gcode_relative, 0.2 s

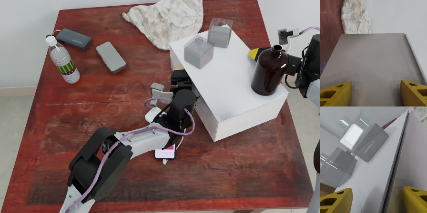R 571 -255 218, 51 85 -13, 50 -41 -76, 54. L 535 -22 155, 99 3 -10, 10 4 99, 52. Camera 4 -14 847, 51 7 -86, 3 -100 -6

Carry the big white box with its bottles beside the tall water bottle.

T1 G91 G1 X-0.5 Y0.8 Z1.1 A-0.2 B-1.5 C-0.1 S53.4
T2 G91 G1 X-0.8 Y2.9 Z4.7 A-0.5 B-0.7 C0.2 S55.4
